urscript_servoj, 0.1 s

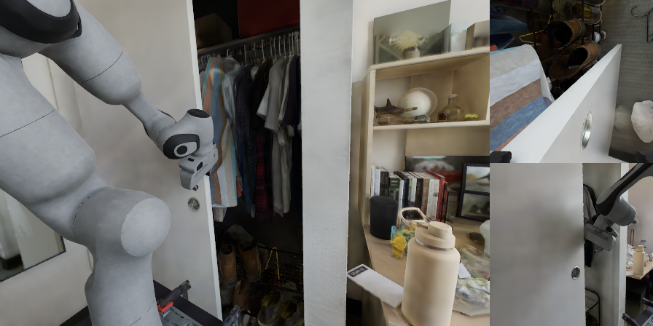R joints 7 -30 13 -161 47 150 107, 392 143 306, 33 39 -86, -92 -9 -39, 78. Camera -158 -408 490, 83 53 -17, 52 -85 -6
servoj([0.1159, -0.5276, 0.2288, -2.8047, 0.8214, 2.6256, 1.8691])
rq_move(0)

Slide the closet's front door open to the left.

servoj([0.1634, -0.5007, 0.3264, -2.7692, 0.8477, 2.6549, 1.9634])
